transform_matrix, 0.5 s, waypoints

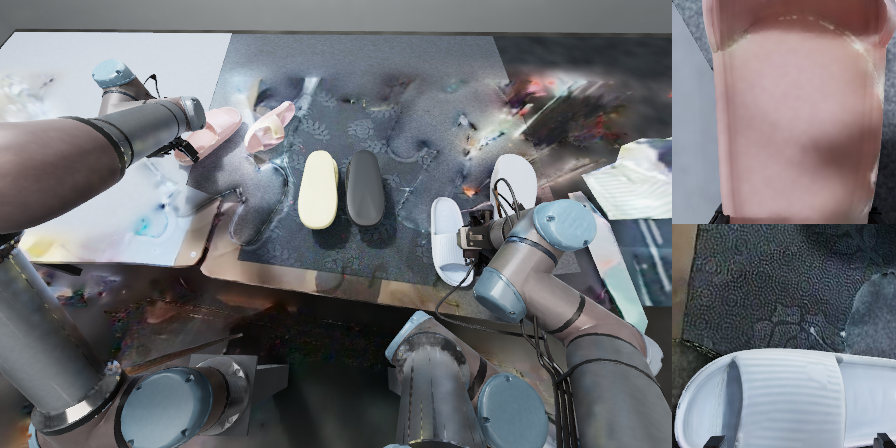R 340 -325 107, 27 0 -96, 96 1 27, 87. L 668 504 45, 7 -5 -100, -52 -86 1, 77. Camera 78 3 764, 44 1 -90, 2 -100 0
right matrix: -0.013 0.963 0.270 0.340 1.000 0.014 -0.002 -0.325 -0.006 0.270 -0.963 0.107; gripper: 0.087
left matrix: 0.853 -0.517 0.066 0.668 -0.515 -0.856 -0.051 0.504 0.083 0.010 -0.997 0.045; gripper: 0.077

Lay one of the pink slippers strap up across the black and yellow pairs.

right matrix: -0.011 0.963 0.270 0.340 1.000 0.011 0.003 -0.325 0.000 0.270 -0.963 0.107
left matrix: 0.672 -0.738 0.053 0.659 -0.736 -0.674 -0.063 0.444 0.083 0.003 -0.997 0.147; gripper: 0.037
